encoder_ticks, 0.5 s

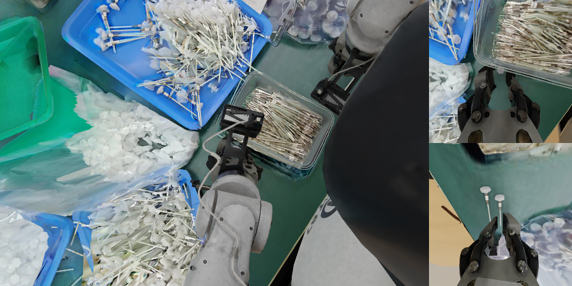R joints 38 -45 -94 -126 -38 2 21, 195 -316 25, 0 7 -100, 100 -3 0, 10. L joints 60 -67 -17 -104 68 4 -54, 274 -66 22, 28 -49 -82, -92 -38 -9, 22. Camera 200 111 1078, 11 -16 -98, -82 -57 0
2475,1533,981,614,1617,2068,2285,10,2732,1281,1853,860,2823,2089,1436,22

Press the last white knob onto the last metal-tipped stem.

2576,1562,960,545,1715,2110,2342,9,2730,1265,1857,889,2826,2086,1448,0
